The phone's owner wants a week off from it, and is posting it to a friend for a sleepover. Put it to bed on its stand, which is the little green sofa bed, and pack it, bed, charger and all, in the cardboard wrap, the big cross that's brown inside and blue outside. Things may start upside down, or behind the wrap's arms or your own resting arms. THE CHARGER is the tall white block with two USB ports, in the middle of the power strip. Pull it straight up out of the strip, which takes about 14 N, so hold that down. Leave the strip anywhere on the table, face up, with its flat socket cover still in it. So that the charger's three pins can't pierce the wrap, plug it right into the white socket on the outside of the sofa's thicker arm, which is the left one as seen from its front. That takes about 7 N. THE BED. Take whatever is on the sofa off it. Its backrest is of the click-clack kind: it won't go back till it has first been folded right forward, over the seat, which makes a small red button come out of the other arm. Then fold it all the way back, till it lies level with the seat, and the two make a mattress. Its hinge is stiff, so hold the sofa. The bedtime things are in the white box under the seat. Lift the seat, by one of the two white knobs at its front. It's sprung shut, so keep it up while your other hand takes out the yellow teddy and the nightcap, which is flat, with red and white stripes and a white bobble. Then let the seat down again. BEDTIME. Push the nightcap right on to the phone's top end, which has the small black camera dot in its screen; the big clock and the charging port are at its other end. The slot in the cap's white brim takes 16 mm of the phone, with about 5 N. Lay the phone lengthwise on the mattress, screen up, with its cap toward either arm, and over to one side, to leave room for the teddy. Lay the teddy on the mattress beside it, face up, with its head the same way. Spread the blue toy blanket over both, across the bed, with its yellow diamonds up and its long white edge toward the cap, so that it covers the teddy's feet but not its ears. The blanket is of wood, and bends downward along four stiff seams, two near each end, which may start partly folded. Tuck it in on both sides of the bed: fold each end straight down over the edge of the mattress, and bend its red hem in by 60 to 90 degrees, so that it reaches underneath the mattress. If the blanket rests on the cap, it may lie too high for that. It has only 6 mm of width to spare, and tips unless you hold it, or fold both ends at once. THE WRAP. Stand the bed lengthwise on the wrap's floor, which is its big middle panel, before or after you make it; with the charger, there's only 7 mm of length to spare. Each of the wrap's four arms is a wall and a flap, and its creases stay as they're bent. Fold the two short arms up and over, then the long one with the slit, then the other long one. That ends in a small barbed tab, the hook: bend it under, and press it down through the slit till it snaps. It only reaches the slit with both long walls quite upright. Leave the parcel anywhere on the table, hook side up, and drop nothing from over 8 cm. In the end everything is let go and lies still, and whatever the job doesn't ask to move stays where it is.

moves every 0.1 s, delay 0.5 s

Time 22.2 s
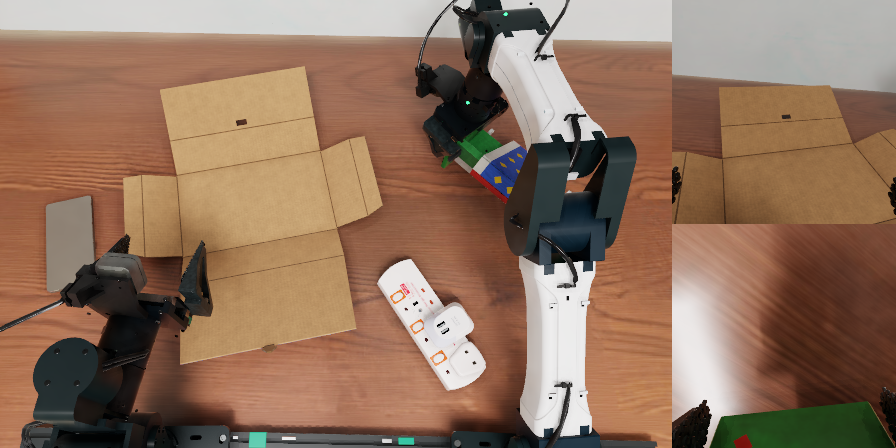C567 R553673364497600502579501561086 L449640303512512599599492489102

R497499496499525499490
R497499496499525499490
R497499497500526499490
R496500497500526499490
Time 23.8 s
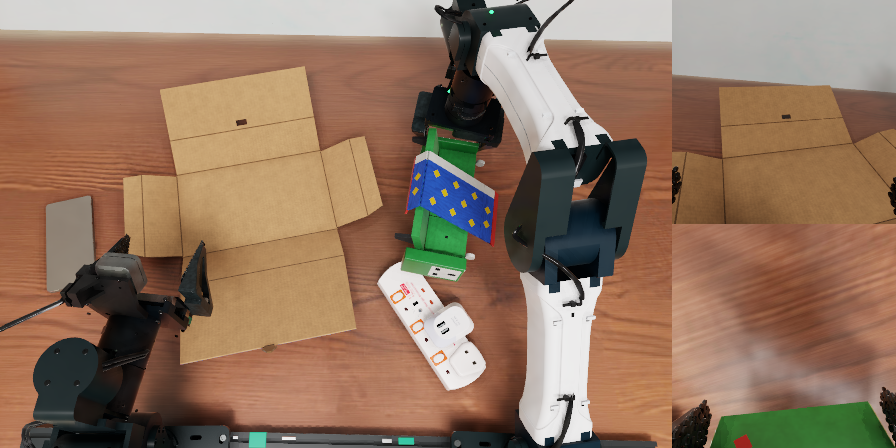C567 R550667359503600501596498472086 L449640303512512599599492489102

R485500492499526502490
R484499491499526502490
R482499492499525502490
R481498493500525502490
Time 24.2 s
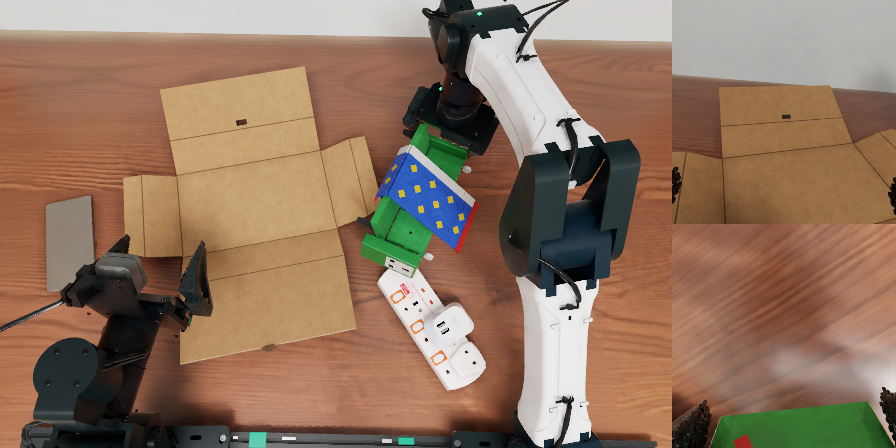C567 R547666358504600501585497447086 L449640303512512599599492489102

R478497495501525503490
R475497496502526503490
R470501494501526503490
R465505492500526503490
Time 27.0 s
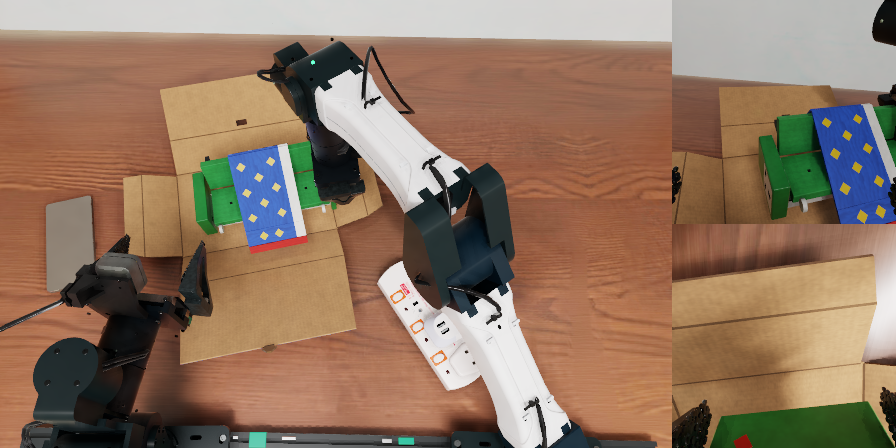C567 R505670344506600502515501401086 L449640303512512599599492489102

R491519500496499502490
R490518501497499503490
R490517501497499503490
R491517500497499502490
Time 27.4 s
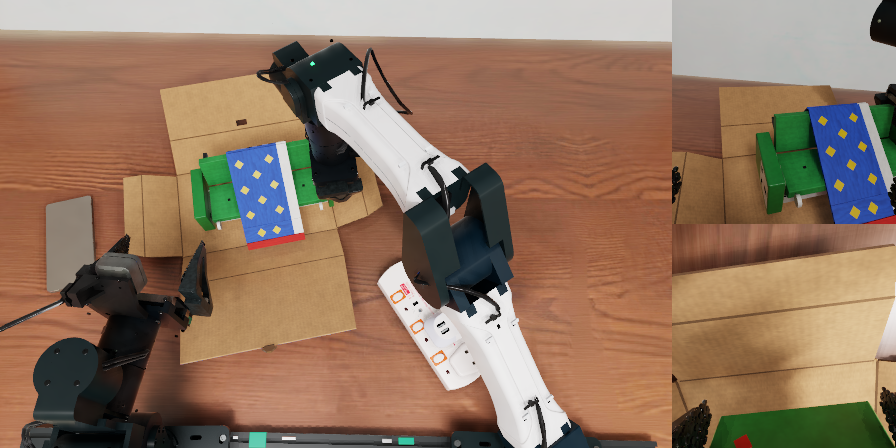C567 R504670345506600503515502401086 L449640303512512599599492489102

R491517500497499502490
R491517500497499502490
R491517500497499502490
R491517500497499502490
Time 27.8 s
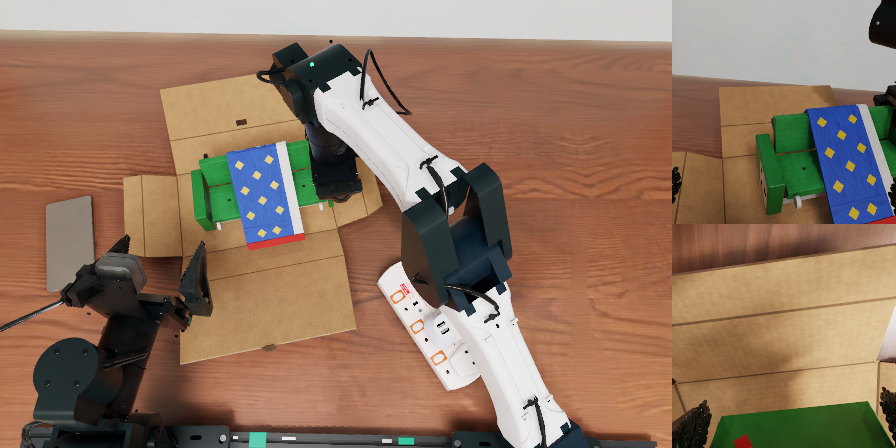C567 R504671345506600503515502401086 L449640303512512599599492489102

R491517500497499502490
R491517500497499502490
R492515500497500502490
R493509500498500503490
R494502500499500503490
R495498501
R496498502
R496498502
R496499501
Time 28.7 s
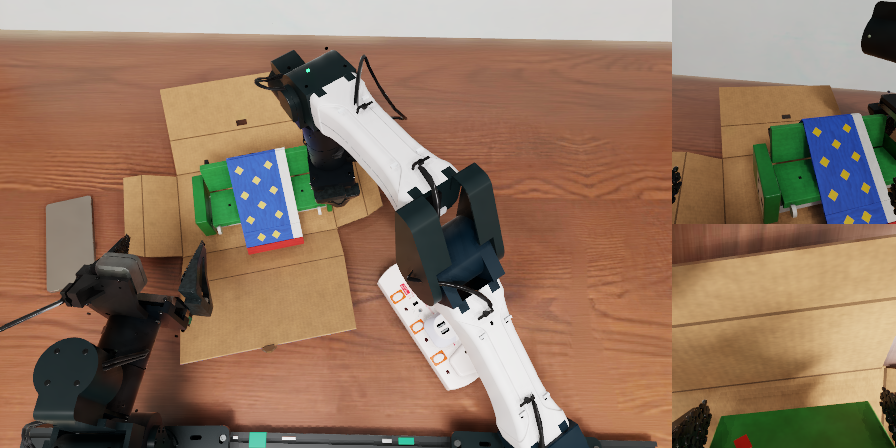C567 R503676344507600499515498401086 L449640303512512599599492489102

R497500501
R497500500
R498500500
R498500500
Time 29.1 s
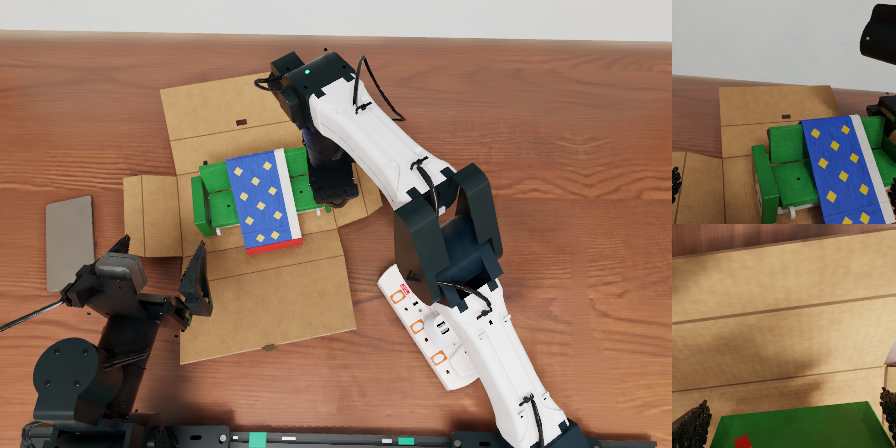C567 R503675344506600500515499401086 L449640303512512599599492489102

R497501501
R496503503501500503490
R496504504501500504490
R497507503501500504490
R500509498
R502508497
R501506498
R502509497
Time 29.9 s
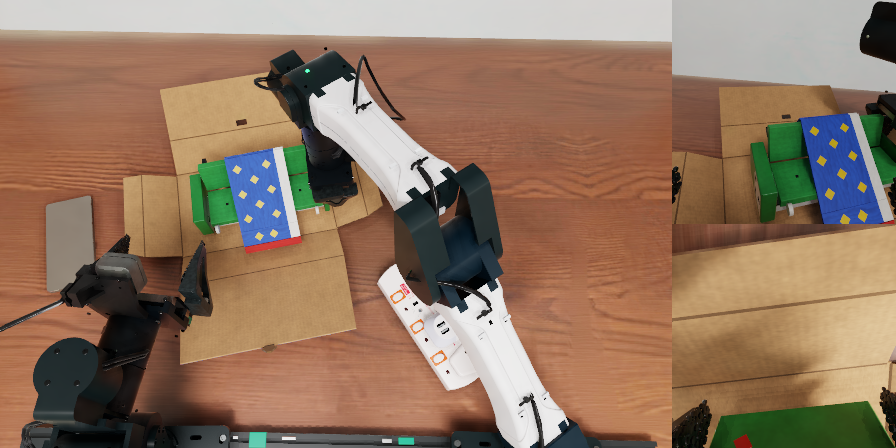C567 R502675346503600503515502401086 L449640303512512599599492489102

R502508496
R502508496
R502508496498500500490
R502509496
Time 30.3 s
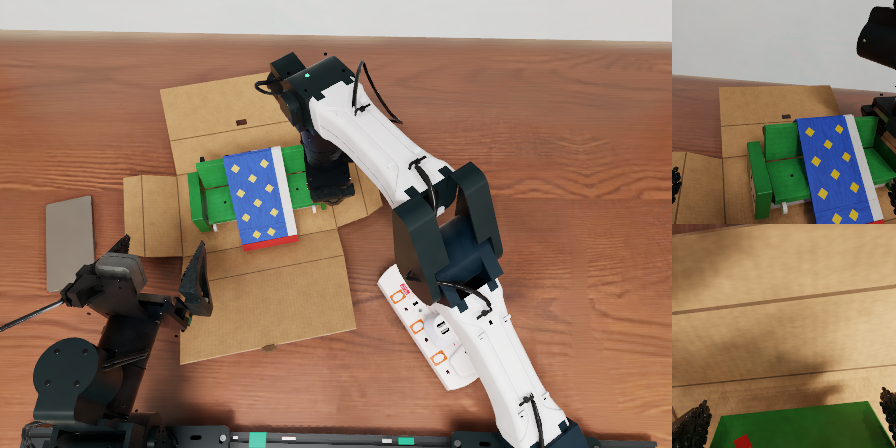C567 R501678347502600503515503401086 L449640303512512599599492489102

R502507496
R502507496
R502507495
R502507496
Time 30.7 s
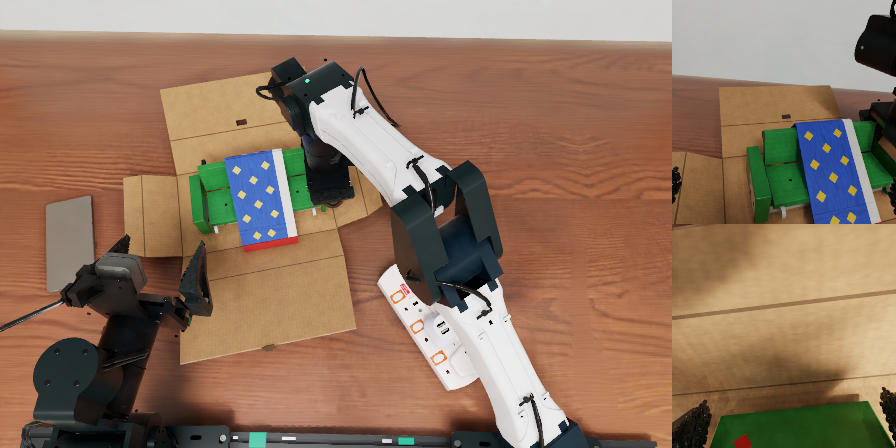C567 R501680347502600503515503401086 L449640303512512599599492489102

R502507495
R502507496
R502507495
R502507495
R502507495
R502506496
R502506495
R503505496
R503505496
R503505497
R503504497
R503504497
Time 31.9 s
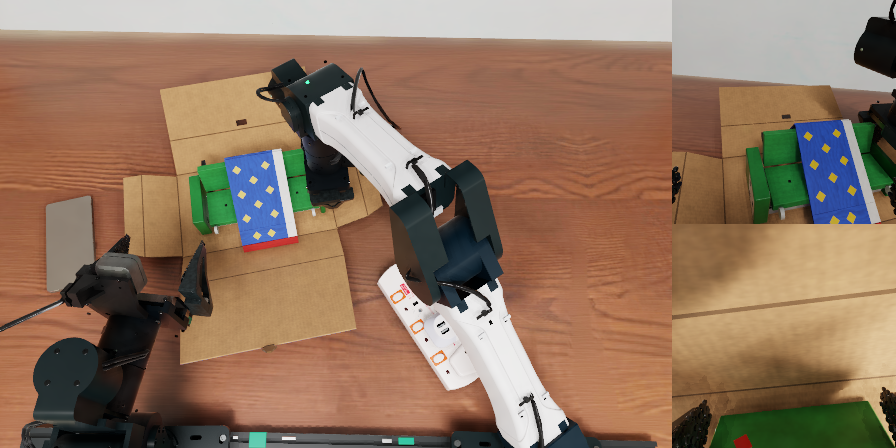C567 R501681347502600503515502401086 L449640303512512599599492489102

R503504497
R503504497
R503504497
R503504497
R503504498
R504504498
R504504498
R503504498
R503504498
R503504498499500499517 L503491505498499500500
R503503498499500499517 L507482509495498500500
R504504498498500499515 L512488518490494500500
R505503499 L513495525488490501500
R505503499 L504503520490488501500
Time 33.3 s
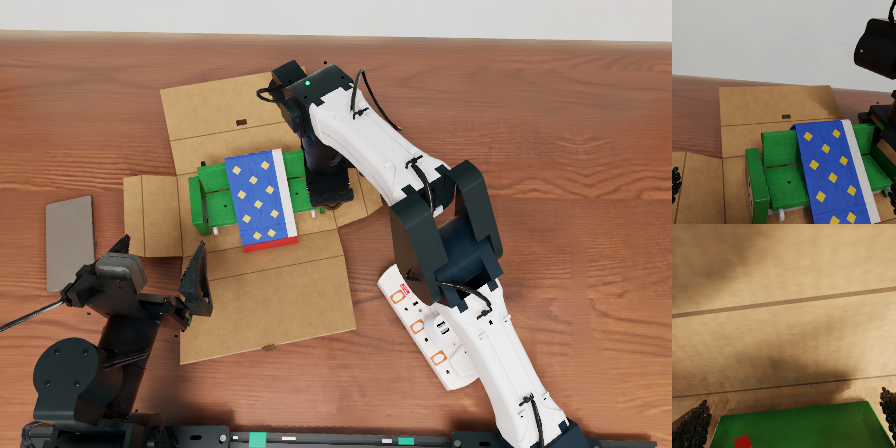C567 R501681346501600502515502401086 L449640303512512599599492489102

R507497502500499502500 L500507521489486501500
R509492504500498507500 L504504525490486500500
R508492502499498506500 L505498521493489499500
R506486503499497509500 L507505521491488500500
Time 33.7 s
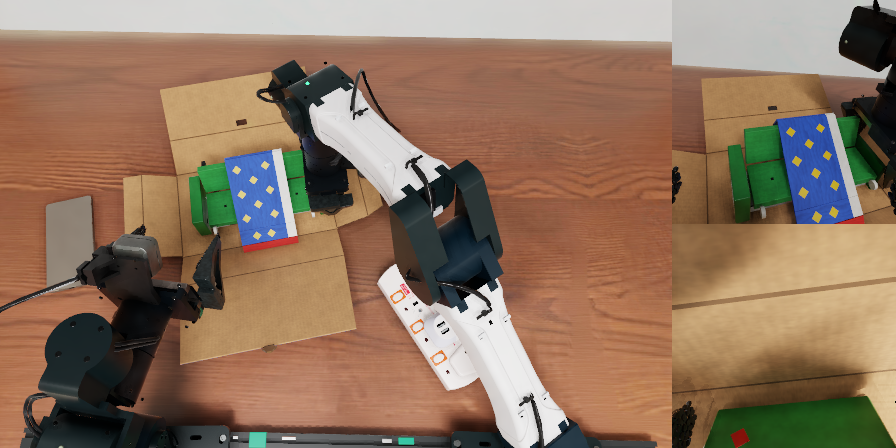C567 R500681346499600501515501401102 L457640308515524596599492486102

R504483505500496511500 L510506524489488500500
R504484504500497509500 L509503521491490500500
R503485503500497510500 L509507521490490500500
R501488502500497511500 L514505526489490499500
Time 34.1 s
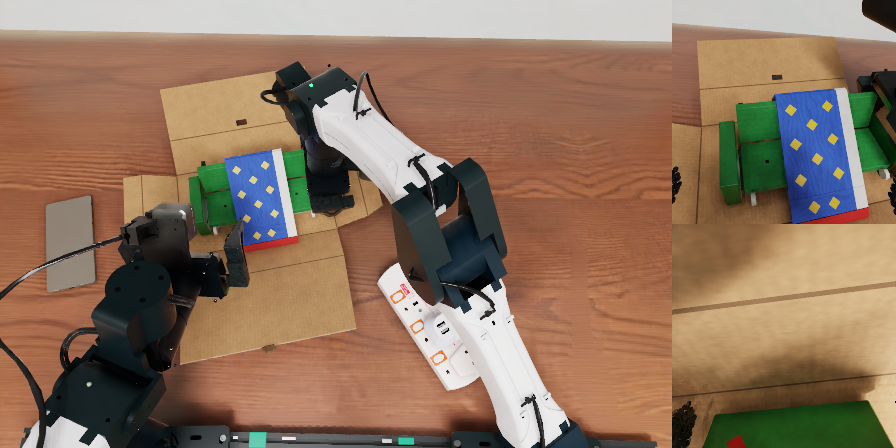C567 R500682345494600498515499401102 L460648314506542590600495496102

R502489501500498508500 L512502522493492499500
R501490500499498509500 L513503522493491499500
R500491501499498510500 L513504522491491500500
R500492500499499509500 L514504523492492499500
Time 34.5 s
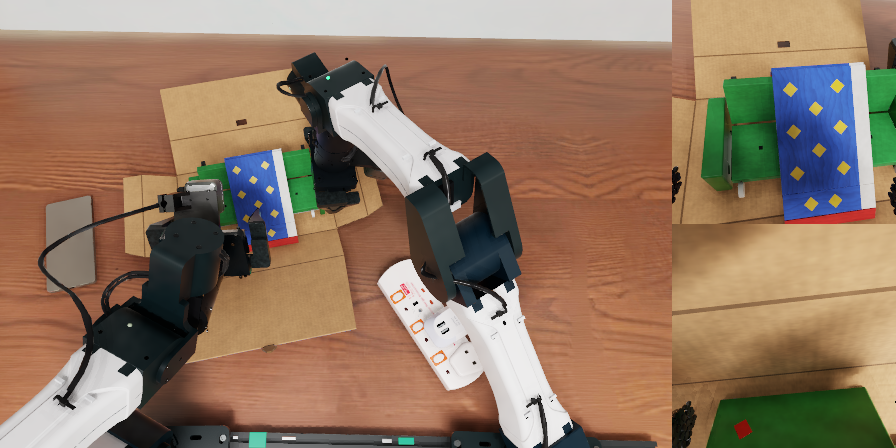C567 R500680346484599497517500401102 L464653320497556583600498505102

R501493500500499508500 L512503520494493498500
R500493500500499507500 L510502517495494499500
R500492500500499506500 L510502516495495499500
R502492502500499505500 L510502514496496499500
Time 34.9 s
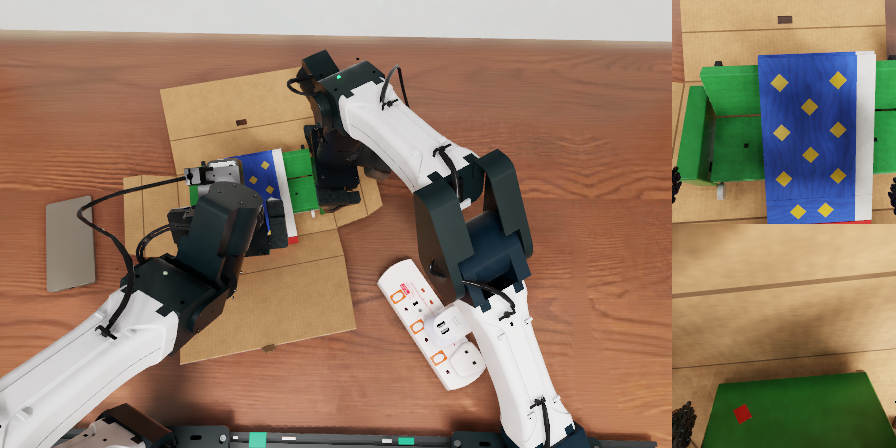C567 R498680346473596495518500402102 L469658326491568573599501512102

R504492502501500503500 L509500511498497498500
R504492503 L507500510
R505493502 L504501509500498499500
R505492502 L503502509
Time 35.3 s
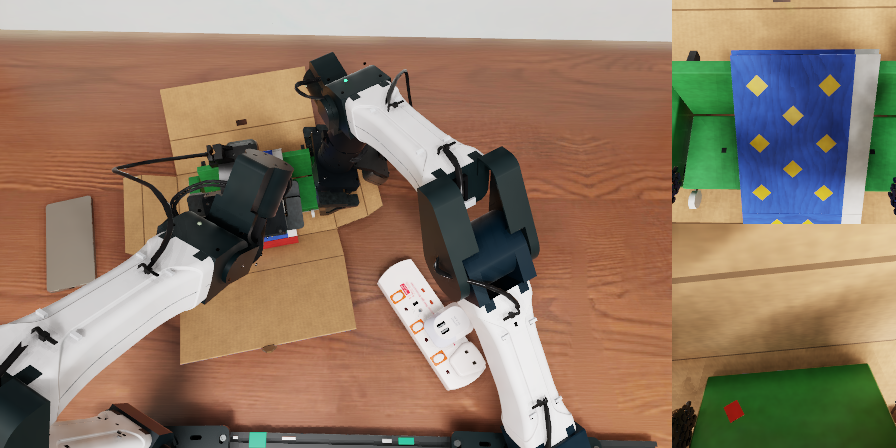C567 R496681345465593492518499402102 L472661331486575565598503517102

R505492502 L502502510
R505492503 L502501510500499499500
R505492503 L503498509
R505492503 L502496508
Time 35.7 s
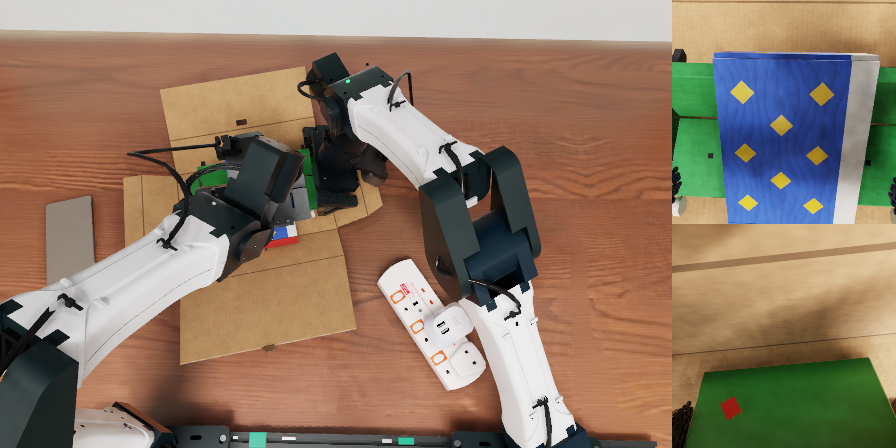C567 R495681345463593492518498402102 L473663333485577562598503519102

R505494503 L501496507
R505494503 L501496506
R505494503 L501496506
R505494503 L500496506
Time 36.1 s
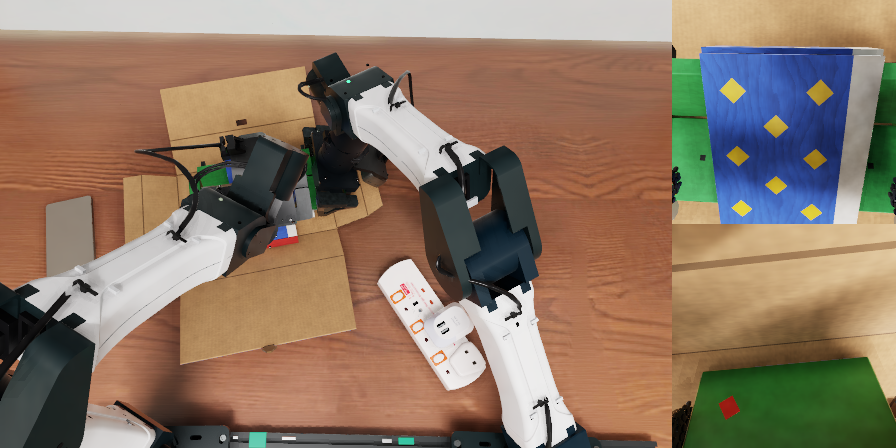C567 R495680345463592492518498402102 L474665334485578561598504519102

R505494503 L500496506
R505494503 L500497506
R505495502 L500497506
R504498501 L500496506
R503501501 L500496506
R502502500 L500497506
R502502500 L500496506
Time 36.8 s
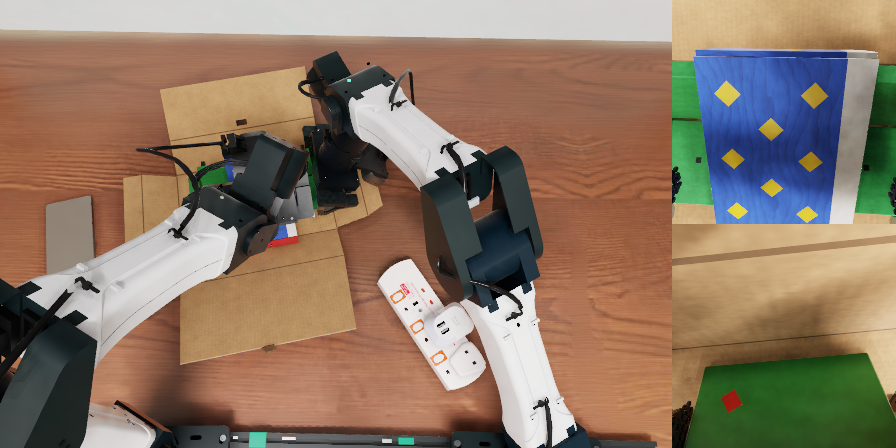C567 R495679345462592492518499402102 L474664334485578561598504519102

R502502500 L500497506
R502502500 L500496506
R501502501 L500496506
R502502501 L500496506
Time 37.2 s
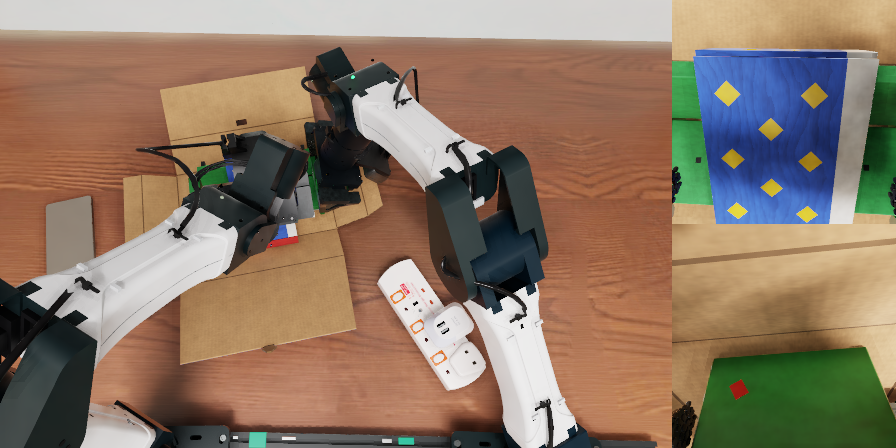C567 R496678345462592493518500402102 L474664334485578561598504519102

R501502501 L500497506
R502502501 L500497506
R501502501 L500497505
R501502501 L499498504
R502502501 L499498504
R501502501 L499498504
R501502501 L499498504
R501502501 L499498504
R503504502 L496502508
R504505502 L494505513500498499500
R504505502 L494505511
R504505501 L497505510
R503504501 L499505510
R502504500 L500506510
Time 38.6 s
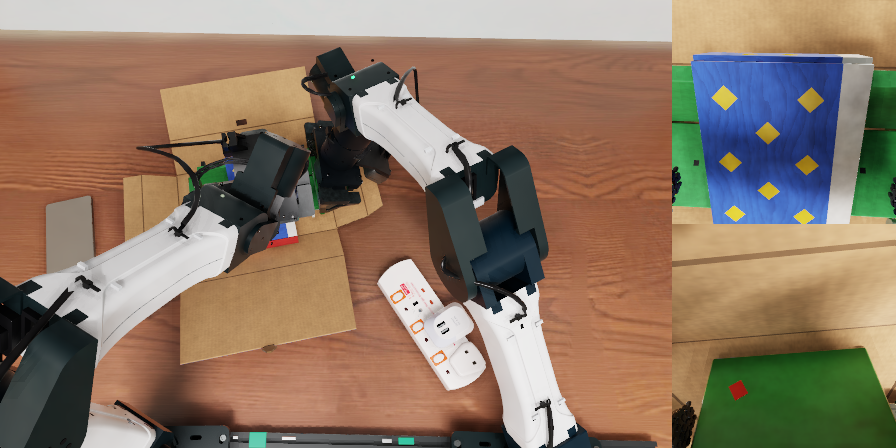C567 R496678345462592493519500402102 L474664335485578561598503520102

R502503501 L499505508
R502503501 L499504507501501500500
R502503501 L499504508
R501503501 L499506507
